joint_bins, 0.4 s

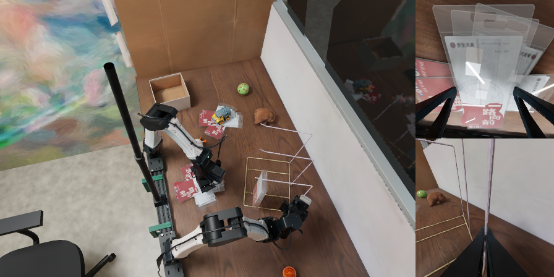R joints -4 126 72 42 -41 -7, 568 -175 149, 78 61 -16, 62 -79 -1, 3. L joints -47 103 56 -45 1 -57, 201 43 21, -1 1 -100, 20 -98 -1, 91. Camera 101 -458 1240, 13 51 -85, 97 -24 0

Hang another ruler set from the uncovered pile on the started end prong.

128 128 128 128 128 128 0 128 127 127 129 129 129 206
